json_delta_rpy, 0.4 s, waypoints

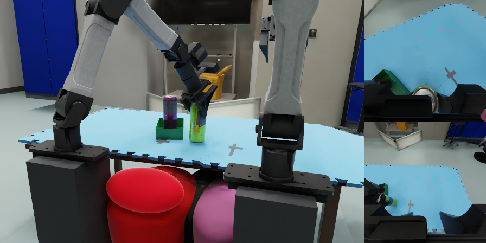R 336 -247 314, 73 1 -69, 2 -100 1, 73. L 397 18 117, 49 -31 -82, -53 -85 0, 55. Camera -533 -229 346, 92 30 -26, 31 -95 0

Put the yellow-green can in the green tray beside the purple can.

{"right": {"position": {"x": 0.0, "y": 0.0, "z": -0.1}, "rotation": {"roll": 0.0, "pitch": 0.1, "yaw": 0.0}}, "left": {"position": {"x": 3.6, "y": 12.5, "z": 93.6}, "rotation": {"roll": -1.0, "pitch": -2.0, "yaw": 2.9}, "grip": 0.19}}
